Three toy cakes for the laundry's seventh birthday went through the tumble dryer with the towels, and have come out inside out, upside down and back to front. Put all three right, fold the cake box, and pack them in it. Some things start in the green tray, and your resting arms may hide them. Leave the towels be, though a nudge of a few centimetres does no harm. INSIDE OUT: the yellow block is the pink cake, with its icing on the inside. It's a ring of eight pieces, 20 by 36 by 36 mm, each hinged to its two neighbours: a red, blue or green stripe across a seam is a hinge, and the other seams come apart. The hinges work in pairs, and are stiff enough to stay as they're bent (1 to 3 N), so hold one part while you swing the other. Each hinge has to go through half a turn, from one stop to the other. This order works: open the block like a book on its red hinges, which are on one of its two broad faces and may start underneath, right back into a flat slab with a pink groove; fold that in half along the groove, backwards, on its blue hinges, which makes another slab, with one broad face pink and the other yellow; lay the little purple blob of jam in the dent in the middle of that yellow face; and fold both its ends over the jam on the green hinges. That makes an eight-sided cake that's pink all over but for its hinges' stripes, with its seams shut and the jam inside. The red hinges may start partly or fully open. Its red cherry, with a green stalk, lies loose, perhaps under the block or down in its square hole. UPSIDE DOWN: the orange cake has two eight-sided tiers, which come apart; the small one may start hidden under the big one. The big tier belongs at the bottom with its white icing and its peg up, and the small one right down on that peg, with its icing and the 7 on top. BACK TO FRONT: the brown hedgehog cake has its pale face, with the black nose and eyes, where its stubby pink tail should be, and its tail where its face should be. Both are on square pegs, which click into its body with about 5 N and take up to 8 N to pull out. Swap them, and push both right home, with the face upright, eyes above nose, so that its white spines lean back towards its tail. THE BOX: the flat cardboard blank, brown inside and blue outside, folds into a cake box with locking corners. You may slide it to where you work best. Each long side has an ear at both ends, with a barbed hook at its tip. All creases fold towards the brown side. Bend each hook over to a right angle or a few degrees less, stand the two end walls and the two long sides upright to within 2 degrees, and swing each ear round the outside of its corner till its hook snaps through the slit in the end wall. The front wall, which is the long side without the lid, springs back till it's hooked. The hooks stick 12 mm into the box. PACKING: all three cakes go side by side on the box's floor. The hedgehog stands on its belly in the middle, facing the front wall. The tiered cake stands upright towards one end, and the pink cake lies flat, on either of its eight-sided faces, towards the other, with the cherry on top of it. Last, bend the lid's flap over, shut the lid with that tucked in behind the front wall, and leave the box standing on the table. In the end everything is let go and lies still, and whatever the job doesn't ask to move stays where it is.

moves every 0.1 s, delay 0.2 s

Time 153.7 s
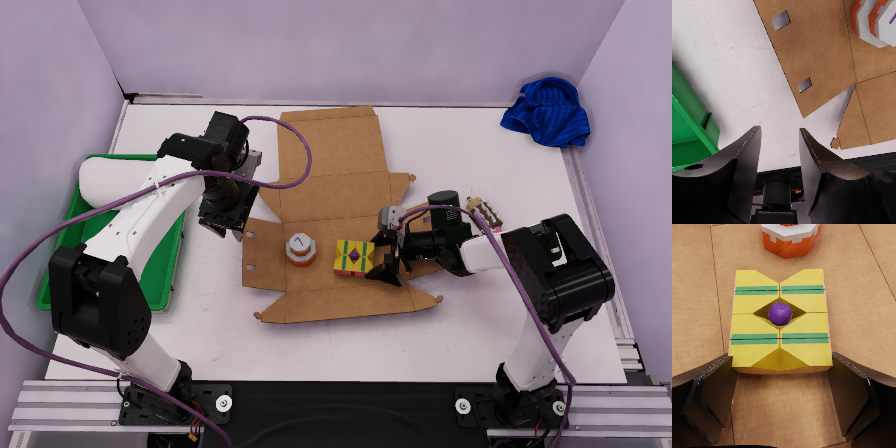C559 R517729368407534511511498599071 L452702368506597523596501471031

R501503499
R501503499
R502503499
R502503499
R502503499
R501503499
R501503499
R503499499497508495490
R504496500496514490490
R506496501495520486490
R506497503494523485490
R506497505494525485490
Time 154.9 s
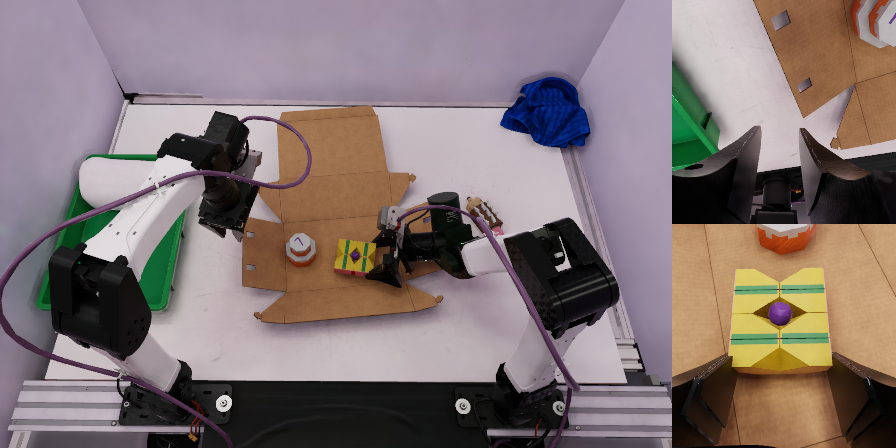C559 R518729367409538516517500599071 L452702368506597523596501471031

R508498508494526485490
R509497509494527484490
R510497510494528484490
R510497511493529484490
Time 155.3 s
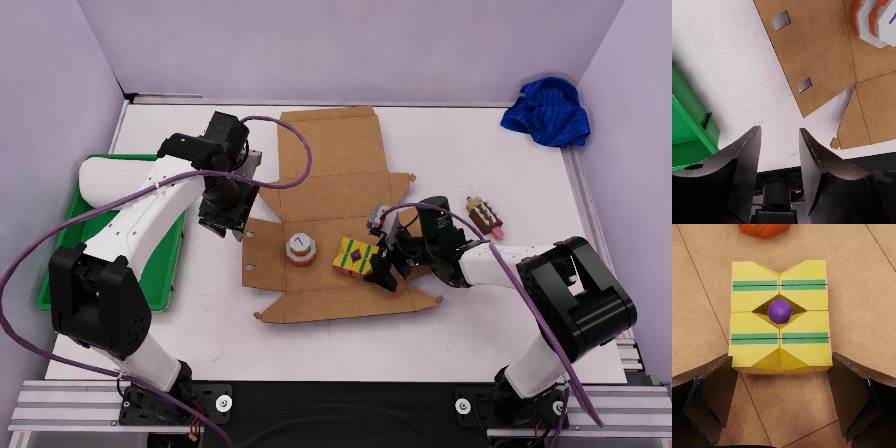C559 R518728366420552529535502594071 L452702368506597523596501471031

R511497511491529484490
R512497511490529484490
R514498511488529484490
R513498510488529485490
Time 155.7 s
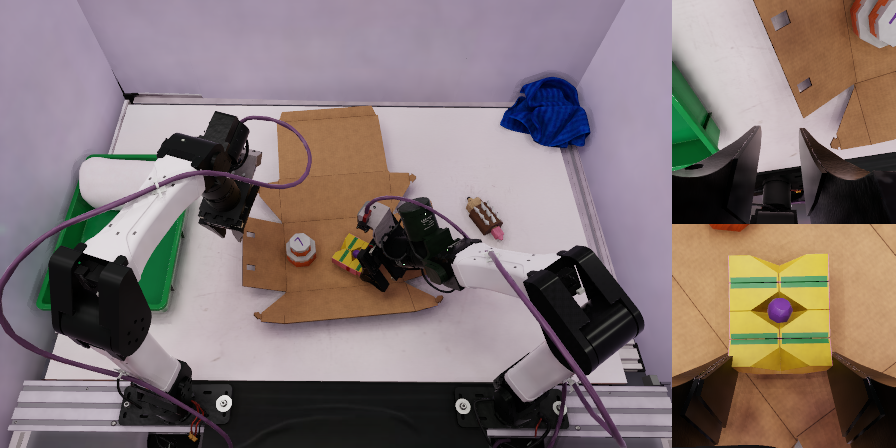C559 R518728366435565540554502584071 L452702368506597523596501471031

R511498509488528486490
R510498507488528486490
R510499506487527486490
R511499505487527486490
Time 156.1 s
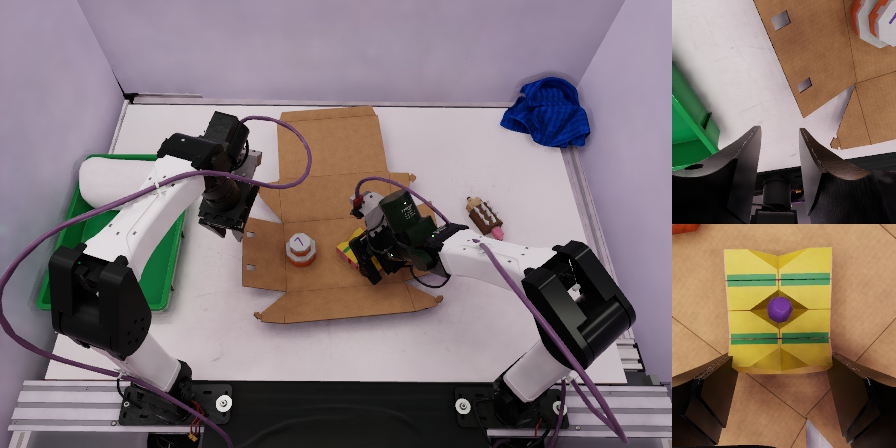C559 R520727368456578544574504567071 L452702368506597523596501471031

R512499504487527486490
R512499503485526487490
R512499502483525488490
R512500502482525490490
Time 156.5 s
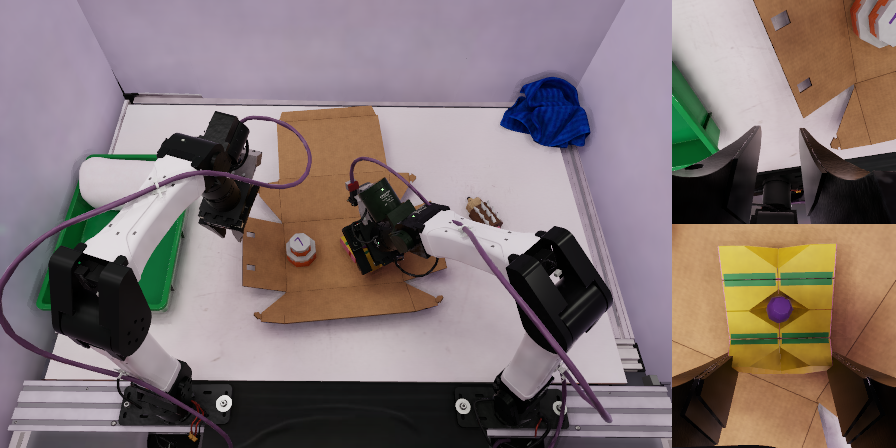C559 R520727369472587541586504551071 L452702368506597523596501471031

R512500500481524490490
R513500500480524491490
R514501499479524491490
R514501498479524491490
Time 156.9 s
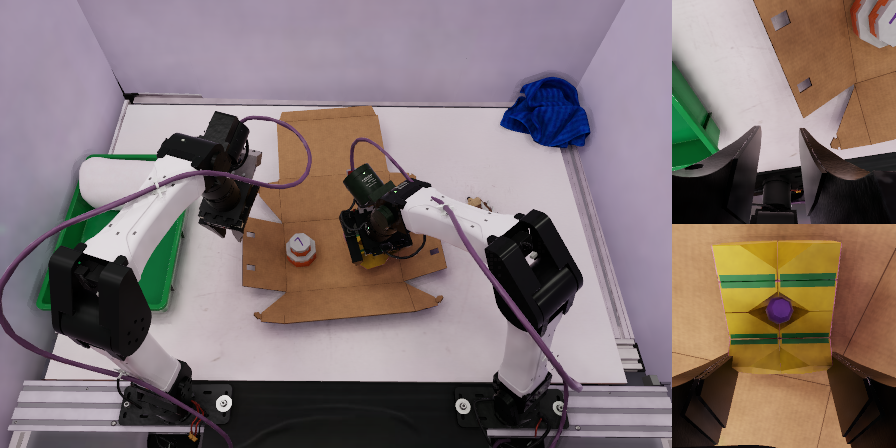C559 R520727370485594530595505532071 L452702368506597523596501471031

R513501496478523491490
R513501495475518492490
R513501493473513492490
R513501492470508493490
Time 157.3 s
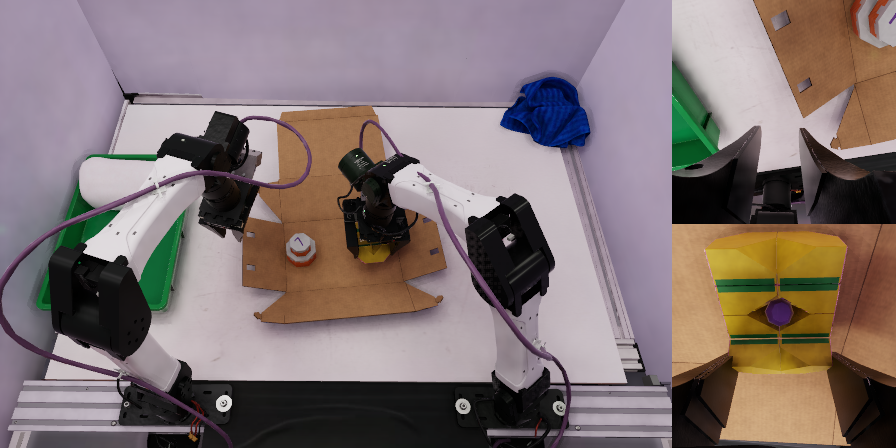C559 R520726372494599515599504511071 L452702368506597523596501471031

R513501491469504494490
R513505487477502495490
R513509483485500496490
R513515481489499495490
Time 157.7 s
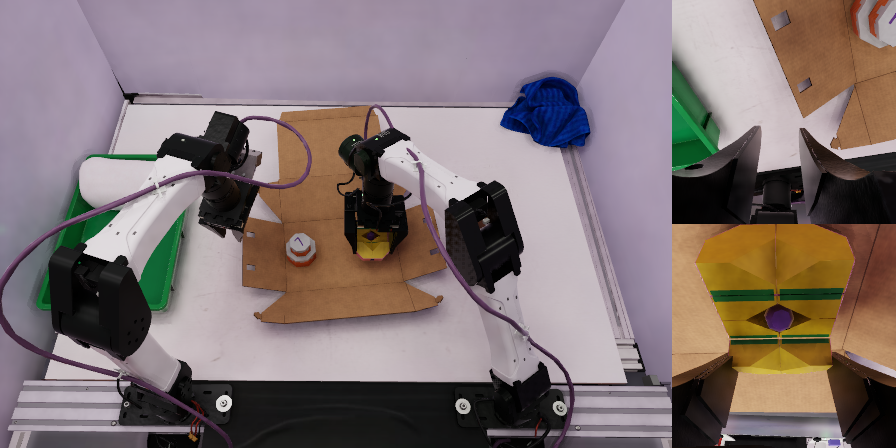C559 R520725373496599488600504501071 L452702368506597523596501471031

R512520481489498495490
R512523485490498494490
R512524490491498494490
R511524494493498494490
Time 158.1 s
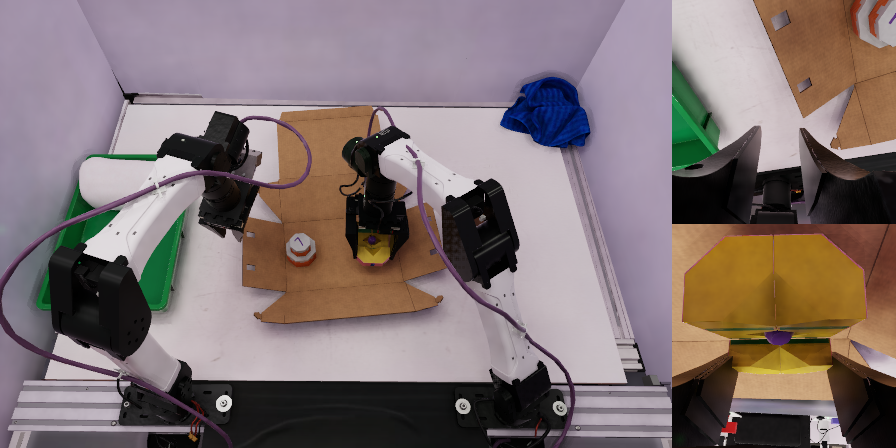C559 R520726369495598481600505500071 L452702368506597523596501471031

R509520498495498496490
R507514500496498498490
R506512501496498498490
R506513500496498498490
